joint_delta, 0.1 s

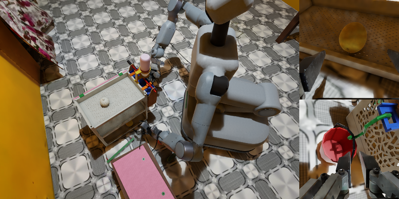R joints 14 39 -103 96 4 16 -3, 351 -84 179, 10 70 -71, 75 41 52, 15. L joints 54 -40 45 -74 -49 -33 -16, 407 229 71, 83 -34 -44, -38 -92 0, 88. Camera 208 707 1366, 9 -49 -87, -98 -18 0

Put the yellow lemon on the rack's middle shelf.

R500500500500500500500501 L500499498502497501501501
